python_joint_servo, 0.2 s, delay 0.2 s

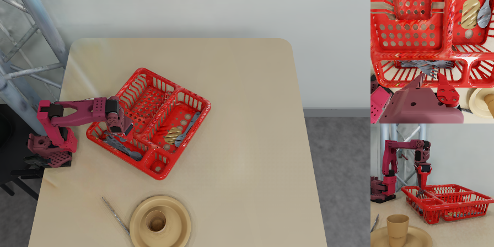R joints -1 2 -5 93 -32, 200 -9 99, -3 -1 -100, 82 -57 -1, 22. Camera 352 -380 912, 2 44 -90, 100 -6 -1
arm.servo_j([-0.025, 0.030, -0.086, 1.620, -0.552])
arm.gripper.move(0.022)

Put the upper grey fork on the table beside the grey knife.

arm.servo_j([-0.118, -0.315, 0.127, 1.632, -0.642])
arm.gripper.move(0.020)
